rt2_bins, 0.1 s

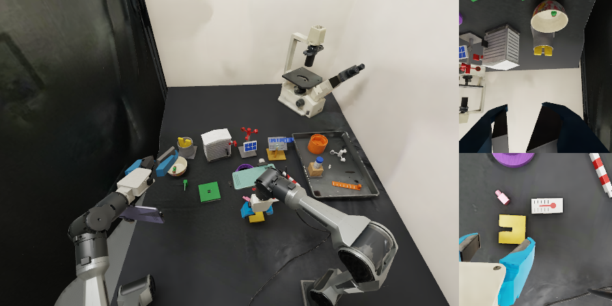R 266 -102 58, 19 4 -98, 14 -99 -2, 85. L 331 257 269, 87 -16 -47, 18 98 -1, 83. Camera -112 -6 858, 66 1 -75, 1 -100 -1

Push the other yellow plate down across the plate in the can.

0 129 128 124 128 127 129 111 128 128 128 128 128 128 112
